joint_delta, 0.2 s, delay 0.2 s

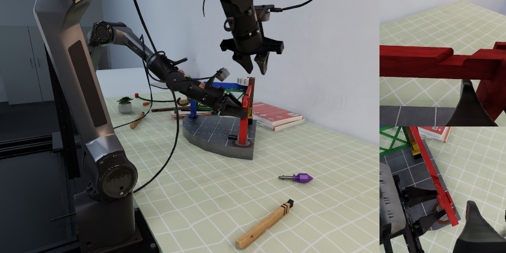R joints 8 80 -74 19 47 -28, 386 -187 260, 60 28 -75, 42 -91 0, 29. L joints -49 119 -78 -19 -17 15, 403 -128 131, 69 -64 -34, -68 -73 0, 29. Camera -46 -676 337, 42 84 -34, 89 -45 0

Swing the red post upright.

R500500500500500500501 L492477531488490508501
